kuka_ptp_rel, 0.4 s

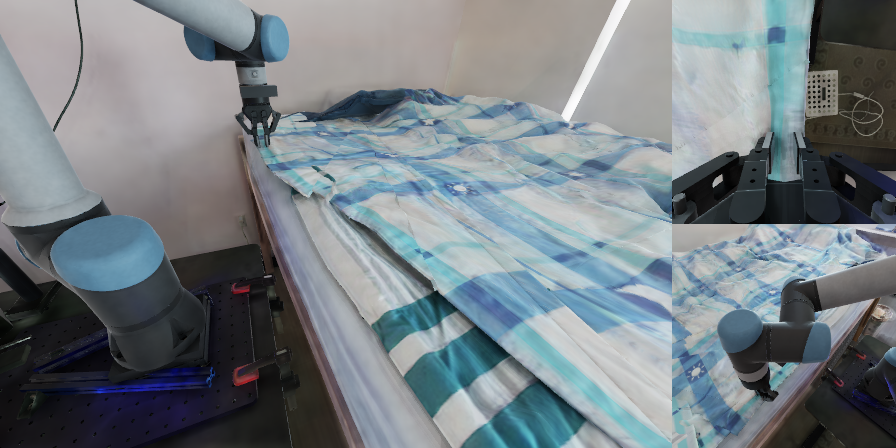R joints -137 -88 105 -108 -90 128, 435 -267 236, 0 0 -100, -10 100 0, 18. Camera -380 -212 466, 77 -29 -57, -34 -94 1

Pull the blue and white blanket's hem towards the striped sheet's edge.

PTP_REL {A1 0.32, A2 -1.20, A3 -2.12, A4 3.31, A5 0.00, A6 0.33}
GRIP(46.8)
